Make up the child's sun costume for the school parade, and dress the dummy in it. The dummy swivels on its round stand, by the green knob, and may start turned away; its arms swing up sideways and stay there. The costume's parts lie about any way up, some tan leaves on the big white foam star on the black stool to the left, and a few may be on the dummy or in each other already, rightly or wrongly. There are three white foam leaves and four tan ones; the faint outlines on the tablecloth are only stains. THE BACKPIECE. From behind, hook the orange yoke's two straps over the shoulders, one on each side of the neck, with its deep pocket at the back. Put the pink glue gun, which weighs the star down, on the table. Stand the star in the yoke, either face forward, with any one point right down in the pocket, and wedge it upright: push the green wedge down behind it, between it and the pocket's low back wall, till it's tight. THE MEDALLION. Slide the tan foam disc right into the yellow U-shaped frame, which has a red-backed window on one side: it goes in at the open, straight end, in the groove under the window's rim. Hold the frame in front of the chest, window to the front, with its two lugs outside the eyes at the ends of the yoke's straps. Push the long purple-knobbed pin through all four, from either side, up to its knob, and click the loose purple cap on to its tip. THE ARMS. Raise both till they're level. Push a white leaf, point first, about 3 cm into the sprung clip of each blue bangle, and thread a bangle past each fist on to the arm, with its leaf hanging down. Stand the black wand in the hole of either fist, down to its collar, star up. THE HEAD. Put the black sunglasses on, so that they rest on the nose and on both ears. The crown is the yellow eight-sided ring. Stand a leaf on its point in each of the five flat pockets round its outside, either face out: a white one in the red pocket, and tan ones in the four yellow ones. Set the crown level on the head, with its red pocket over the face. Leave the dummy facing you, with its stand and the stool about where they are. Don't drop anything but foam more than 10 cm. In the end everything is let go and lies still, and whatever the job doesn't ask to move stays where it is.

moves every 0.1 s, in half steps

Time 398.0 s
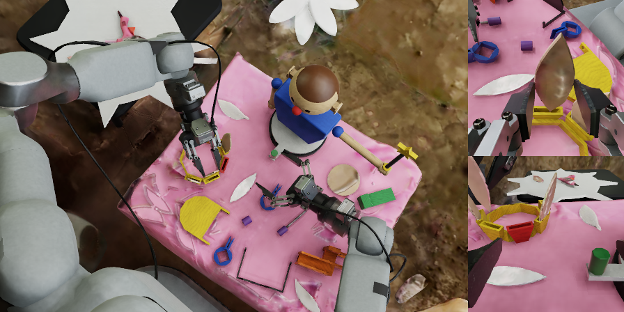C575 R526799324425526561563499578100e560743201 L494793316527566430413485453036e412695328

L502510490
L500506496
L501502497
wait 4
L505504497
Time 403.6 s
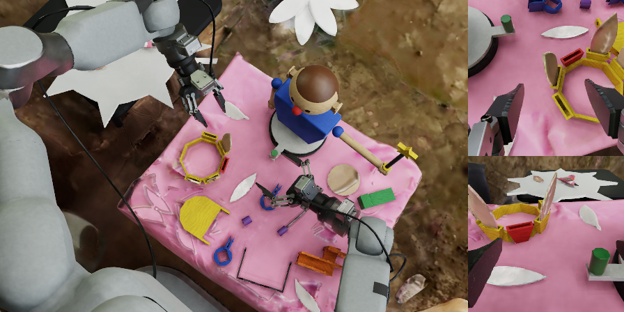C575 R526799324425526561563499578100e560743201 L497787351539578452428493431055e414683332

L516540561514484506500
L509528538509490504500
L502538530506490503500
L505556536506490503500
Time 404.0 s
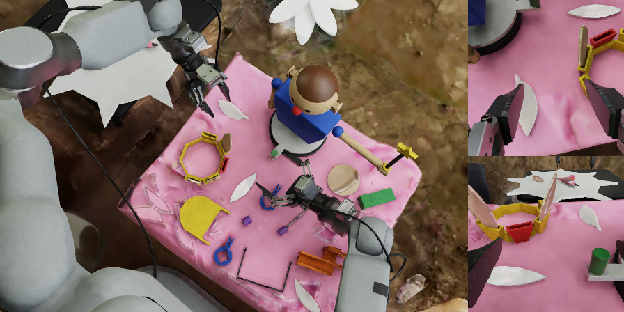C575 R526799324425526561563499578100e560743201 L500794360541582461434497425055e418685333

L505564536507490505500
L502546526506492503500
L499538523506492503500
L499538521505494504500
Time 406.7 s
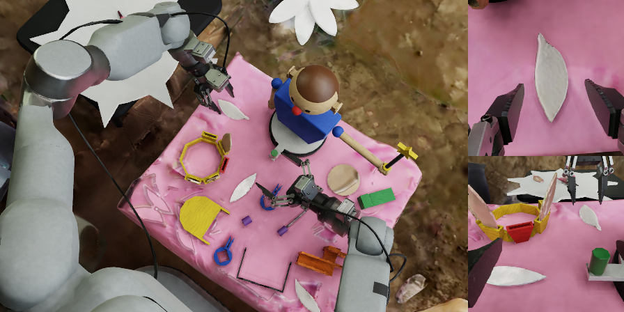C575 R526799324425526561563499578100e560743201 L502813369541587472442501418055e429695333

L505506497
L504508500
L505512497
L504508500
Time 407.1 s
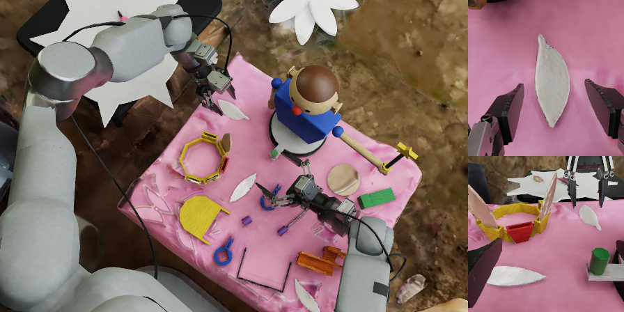C575 R526799324425526561563499578100e560743201 L504815369541587472442501418055e430696332

L504506500500498500500
L506508499
L505510497
L505512497
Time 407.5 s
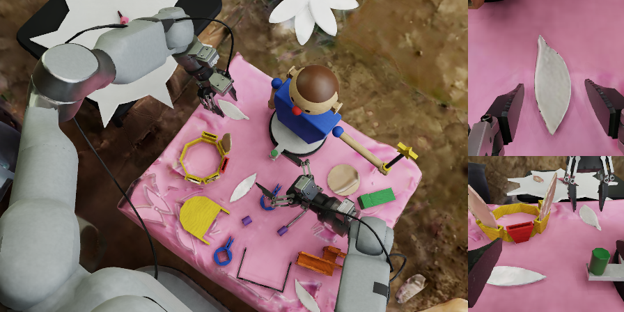C575 R526799324425526561563499578100e560743201 L505817368541587472443501418055e431697332

L504512500
L504508500500498500500
L503508501
L501510502
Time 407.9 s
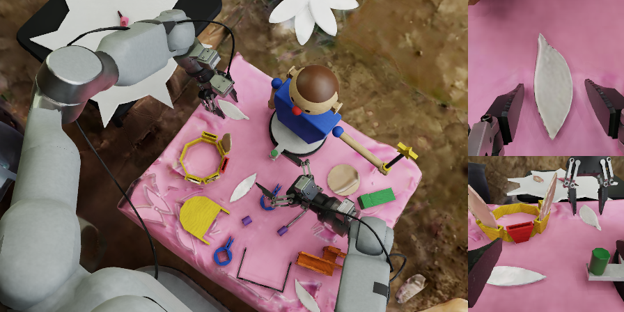C575 R526799324425526561563499578100e560743201 L505818368542587472443501418056e433698332

L501512502
L500500500
L500500500
L499498498
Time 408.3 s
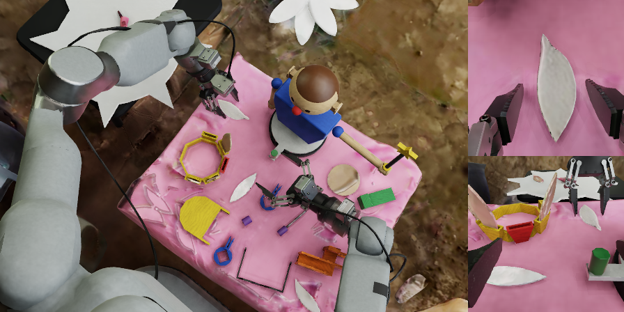C575 R526799324425526561563499578100e560743201 L506818368542586472444501417057e433698332

L498500501
L498500501500500500460
L498500501500500500460
L499500503500500500460
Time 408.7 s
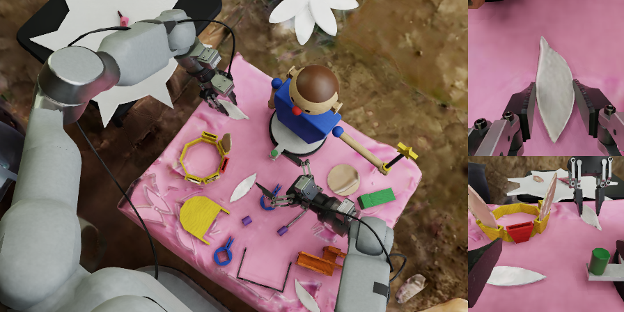C575 R526799324425526561563499578100e560743201 L506818368542586472443501418034e433698332

L497502504500500500467
L496502502500500500467
L497502499500500500467
L497484499
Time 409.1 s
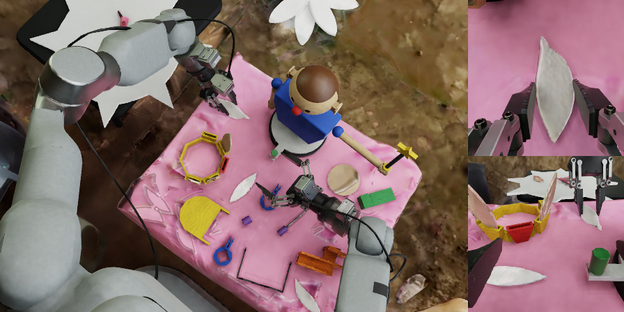C575 R526799324425526561563499578100e560743201 L506818368542586471443501418034e433698332

L497466499
L500452504
L502450504
L502470499
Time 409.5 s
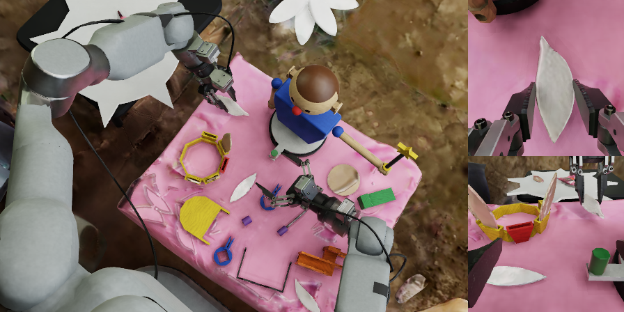C575 R526799324425526561563499578100e560743201 L506810368542586472443501418034e428693333

L500488500
L500498500
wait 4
L499474494510512497490
L500450487520524494490
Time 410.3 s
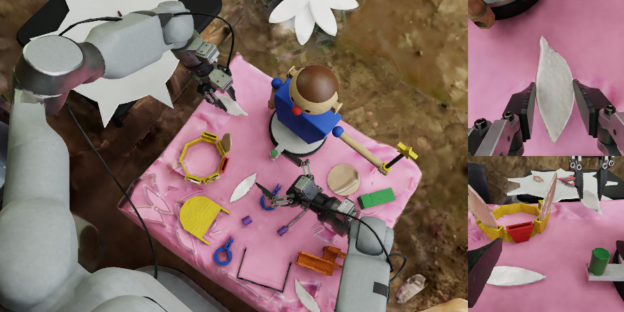C575 R526799324425526561563499578100e560743201 L505807368541587474439505421034e425690333

L503432480522530491490
L508432473522532491490
L507434474522532491490
L507434474522532491490
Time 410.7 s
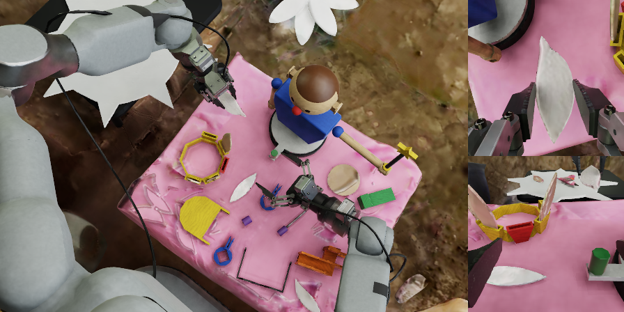C575 R526799324425526561563499578100e560743201 L505795364540589479424520439034e414681333

L505438475522532491490e450474486
L507440474521532489490e451480483
L509440475521530489490
L508444476522530491490
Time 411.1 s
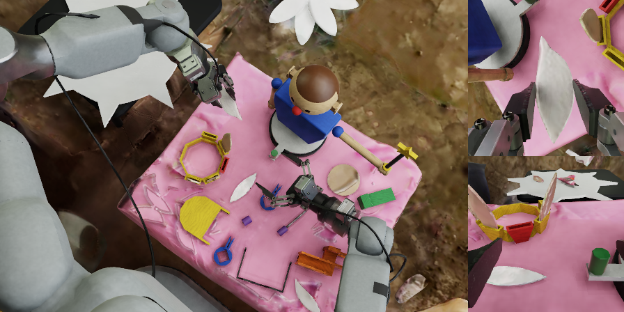C575 R526799324425526561563499578100e560743201 L504786361541590484415531458034e406677330

L510446477523530488490
L509450477521532489490
L504456478522532491490
L507458478524530490490
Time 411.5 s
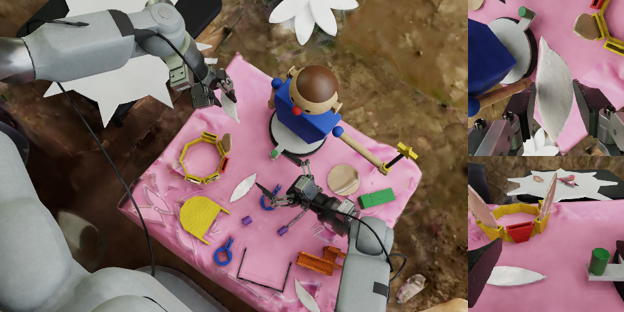C575 R526799324425526561563499578100e560743201 L504776357544589490410542488034e399672327

L505464475522530491490
L507466474520530492490
L506470477521530489490
L506472477521530489490
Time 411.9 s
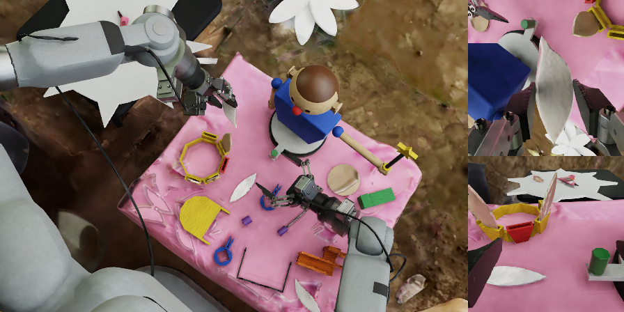C575 R526799324425526561563499578100e560743201 L505770353547588495413548514034e393670323

L501478477522530491490
L505480475522532491490
L502484474520530492490
L502488474520530492490
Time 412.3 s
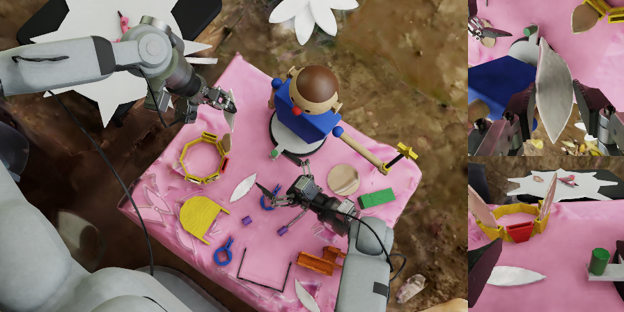C575 R526799324425526561563499578100e560743201 L505767349552586499422547541034e389669320

L502490474520530492490
L502492474520530492490
L500496473520530492490
L499500471520530492490
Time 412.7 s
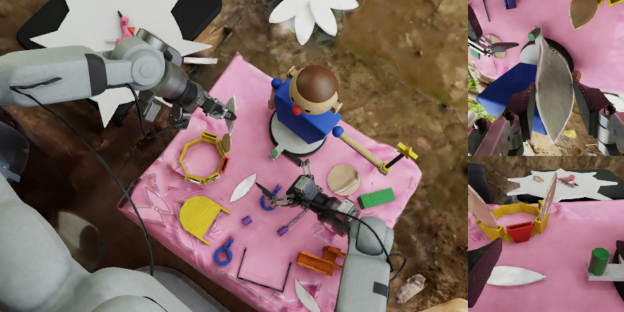C575 R526799324425526561563499578100e560743201 L505766346557582501437543565034e385668317

L497504472521530493490
L499506471521530493490
L499510471519530493490
L497514472519530493490
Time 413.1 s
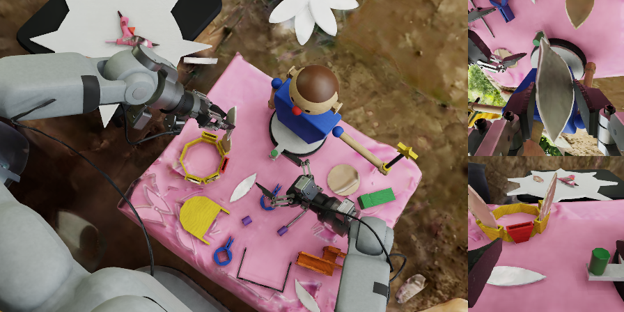C575 R526799324425526561563499578100e560743201 L506767342561579502455533583034e383668315

L496518475519530493490
L497520472519530493490
L495526473521528493490
L495530473521528493490
